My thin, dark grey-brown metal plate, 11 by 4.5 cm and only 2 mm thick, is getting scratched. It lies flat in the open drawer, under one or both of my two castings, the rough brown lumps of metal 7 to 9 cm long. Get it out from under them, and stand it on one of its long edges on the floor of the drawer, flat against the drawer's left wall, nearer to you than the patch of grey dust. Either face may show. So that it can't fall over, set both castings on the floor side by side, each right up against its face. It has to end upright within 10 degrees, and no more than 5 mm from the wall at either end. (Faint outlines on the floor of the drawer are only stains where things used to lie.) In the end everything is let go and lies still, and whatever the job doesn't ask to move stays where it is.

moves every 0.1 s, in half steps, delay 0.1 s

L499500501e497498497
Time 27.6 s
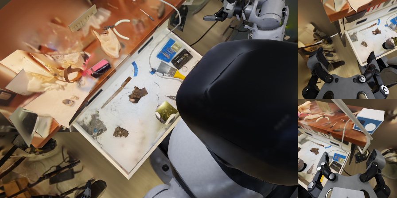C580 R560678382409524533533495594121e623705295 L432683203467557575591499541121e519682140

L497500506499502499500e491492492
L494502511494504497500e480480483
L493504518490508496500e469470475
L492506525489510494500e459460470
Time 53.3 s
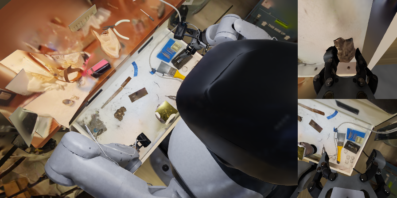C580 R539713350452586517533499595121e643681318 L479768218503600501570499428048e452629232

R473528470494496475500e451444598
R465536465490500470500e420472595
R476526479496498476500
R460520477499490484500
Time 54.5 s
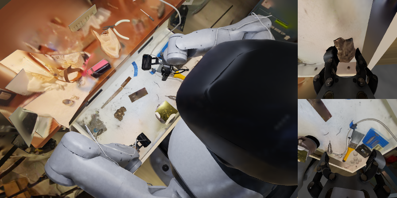C580 R516733329486599503504497600121e602675347 L479768218503600501570499428048e452629232

R442522468499476490500
R441524466500474489500
R443522466501474490500
R443522466501476490500
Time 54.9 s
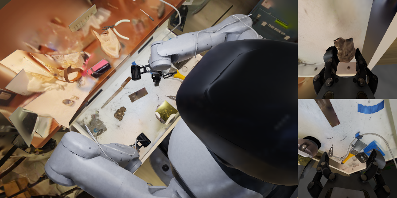C580 R505738322493600501486498599121e585675347 L479768218503600501570499428048e452629232

R445526462500474489500e412486483
R450524465500476492500e422482485
R452524463501482496500
R453528456501484499500
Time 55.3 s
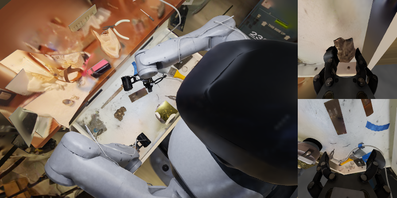C580 R495744315499600500470500595121e570673343 L479768218503600501570499428048e452629232

R455530449500484500500
R470522465500488500500e456482485
R477518469500490500500e460474492
R476514482503490500500
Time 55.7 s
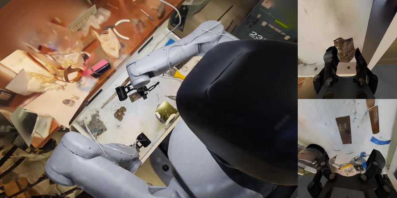C580 R488749306500600499461500592121e560673338 L479768218503600501570499428048e452629232

R477514477501492501500
R484512479500494500500
R489512480500494500500e475478492
R490510484e473472496
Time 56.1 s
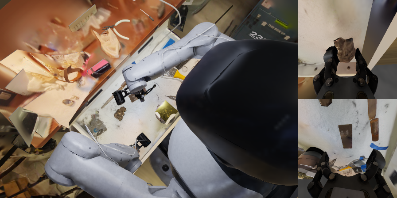C580 R484752302499600500456500590121e555671336 L479768218503600501570499428048e452629232

R489504497503496500500
R490504496
R493506490500496500500
R493506490e482484493
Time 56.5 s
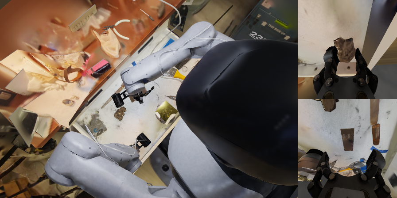C580 R482753300499600500454499589121e551668335 L479768218503600501570499428048e452629232

R493508490500496500500e482480493
R494502500
hold
hold
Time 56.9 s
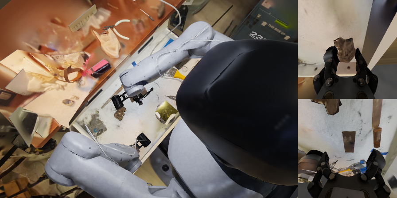C580 R481754299499600500453500588121e549666334 L479768218503600501570499428048e452629232

hold
hold
R499510501500498500470
R499520501500498500470
R501528501501498499460
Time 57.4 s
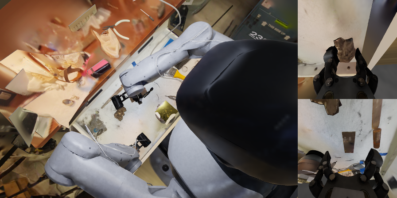C580 R481755299499600500452499588103e549666334 L479768218503600501570499428048e452629232

R503530500501496499466
R501530499500496500473
R503528500500500500487
R503528500e494504492
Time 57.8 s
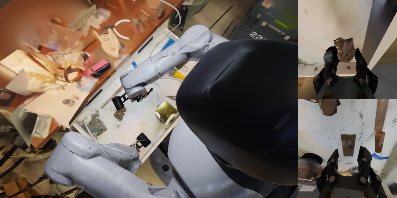C580 R481760299499600500450499587060e548668332 L479768218503600501570499428048e452629232

R501530499e493504490
R501520501
R501512501
R501508499
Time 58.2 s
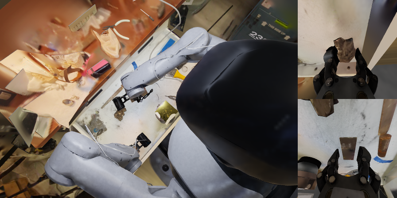C580 R481765299499600501451499587058e547669330 L479768218503600501570499428048e452629232

R501508499
R501506499500498500472
R503504500500498500472
R503502500499500499482
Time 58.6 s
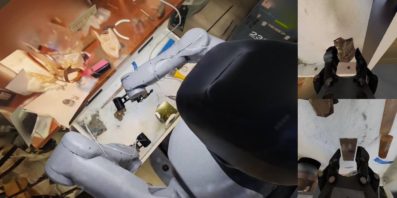C580 R481766299499600501450499587045e547669330 L479768218503600501570499428048e452629232

R500502500499500499489
R500502500500500500489
R503502500500500500489
R503494500
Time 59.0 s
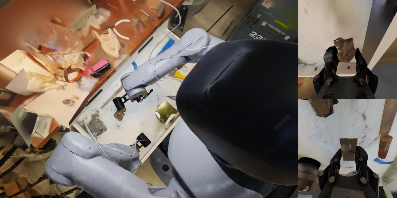C580 R481766299499600500450499587041e547669330 L479768218503600501570499428048e452629232

R501484501
R499472501
R496462501
R496450501
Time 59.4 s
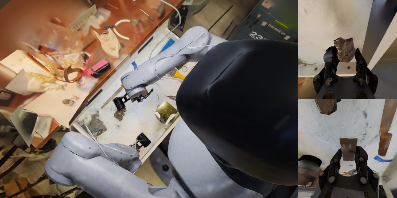C580 R482762299500600500450500586041e548668331 L479768218503600501570499428048e452629232

R494442503
R493460504
R494484503
hold
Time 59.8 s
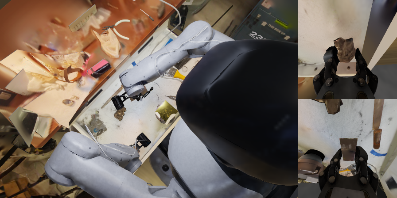C580 R481755299499600500450500586041e548664334 L479768218503600501570499428048e452629232

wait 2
R497486475499514501490
R494474446496526504490
R493472439493520504490
R489478438493518504490
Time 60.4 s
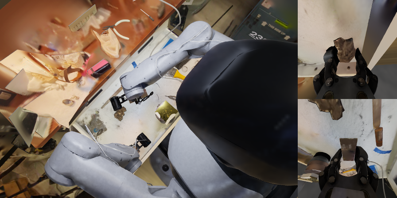C580 R481751292497600498462501592041e547665333 L479768218503600501570499428048e452629232

R483478435492524506490
R486480438490520504490
R483486446486522506490e493502490
R477490449482526507490e500510494
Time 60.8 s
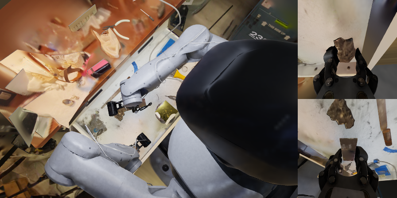C580 R478747283494600493476505597041e546666330 L479768218503600501570499428048e452629232

R473492448479526507490
R472494444476528507490
R469496444476530507490
R466496444476530507490
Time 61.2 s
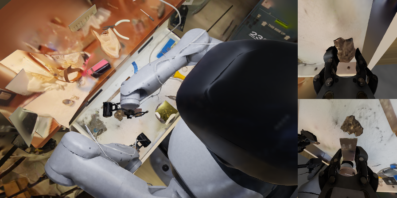C580 R471745272485597479498521598041e547672328 L479768218503600501570499428048e452629232

R467496442476530507490
R469498444477530509490
R470502445476528507490
R470504445476528507490
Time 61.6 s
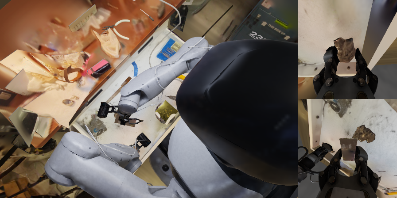C580 R465745264475592470515534593041e549679324 L479768218503600501570499428048e452629232

R467506445473528507490e523558455
R469508441469524506490e523558449
R467514439466520506490
R467516439465518507490
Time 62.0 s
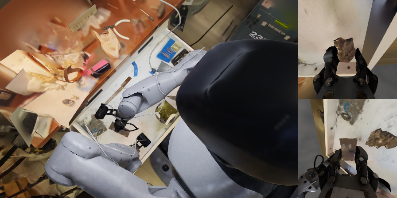C580 R459746254463583459528552581041e553689315 L479768218503600501570499428048e452629232

R467522442465518507490
R467524445466518506490
R467526448465518504490
R466524446465518504490
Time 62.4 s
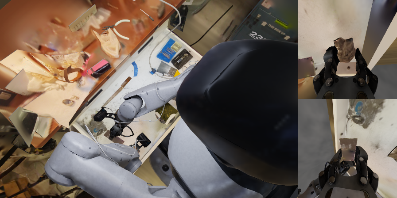C580 R452750244453569446533571562041e555696305 L479768218503600501570499428048e452629232

R479526448469516506490
R491520446475512506490
R500516460483508503490
R507510470490504501490
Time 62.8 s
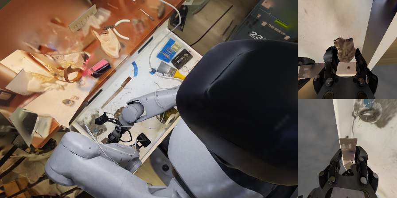C580 R448755235444556438535583543041e557700295 L479768218503600501570499428048e452629232

R510504476
R514504477496500501490
R511502480
R511504486
